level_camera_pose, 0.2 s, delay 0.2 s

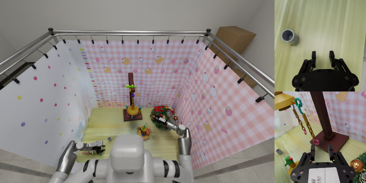R 180 942 554, -81 10 58, 58 28 76, 30. L -312 1124 323, 62 76 18, 21 6 -98, 30. Camera 1173, 1 72 69, 100 -1 0
R545735388419510558558528576030 L422781331562576518521506402030

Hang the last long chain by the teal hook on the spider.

R545735388419510558558528576031 L407780322539591509517503401030
